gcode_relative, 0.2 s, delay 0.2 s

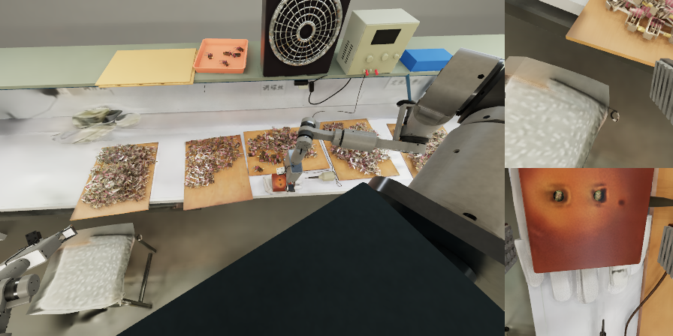R 400 -413 49, 19 -9 -98, 87 -45 21, 81. L 602 436 108, 73 0 -68, 0 -100 -1, 81. Base. Head -31 54. Camera 53 -32 833, 50 -30 -81, -51 -86 0

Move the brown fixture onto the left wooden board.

T1 G91 G1 X1.0 Y-3.4 Z-4.6 A-0.2 B0.2 C0.1 S80.6
